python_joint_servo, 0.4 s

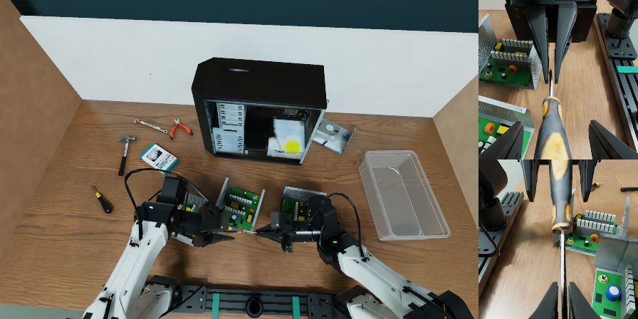R joints 27 72 22 15 -61 -29, 176 2 158, -2 96 -27, 100 2 -1, 8. L joints -6 65 43 -57 62 76, 171 84 196, 2 -89 -46, -100 -3 2, 43. Camera 6 48 870, 50 3 -87, 6 -100 0
right.servo_j([0.470, 1.250, 0.385, 0.266, -1.065, -0.513])
right.gripper.move(0.008)
left.servo_j([-0.107, 1.131, 0.745, -0.995, 1.087, 1.321])
left.gripper.move(0.043)

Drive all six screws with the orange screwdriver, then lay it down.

right.gripper.move(0.000)
left.servo_j([-0.104, 1.130, 0.744, -0.991, 1.089, 1.328])
left.gripper.move(0.039)
